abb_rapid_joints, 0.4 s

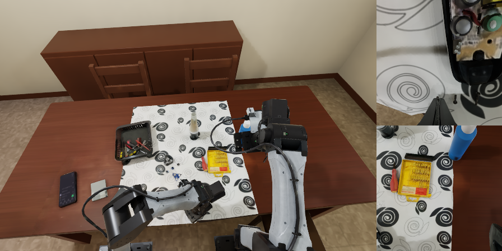R joints -11 76 99 -83 -5 -12, 276 -266 326, 51 0 -86, 3 -100 2, 97. L joints -66 107 67 -49 0 -96, 130 -67 22, 0 0 -100, 49 -87 0, 2. Camera -66 -39 876, 62 -2 -78, -7 -100 -3
T_ROB_R: MoveAbsJ [-10.8,75.7,99.4,-83.1,-5.4,-11.7], vmax, fine, tool0;
T_ROB_R: g_MoveTo 97.2;
T_ROB_L: MoveAbsJ [-66.3,107.2,66.8,-49.5,-0.1,-95.9], vmax, fine, tool0;
T_ROB_L: g_MoveTo 1.8;

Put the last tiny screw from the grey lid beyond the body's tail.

T_ROB_R: g_MoveTo 97.9;
T_ROB_L: MoveAbsJ [-66.5,108.4,67.1,-49.8,0.2,-95.2], vmax, fine, tool0;
T_ROB_L: g_MoveTo 0.0;
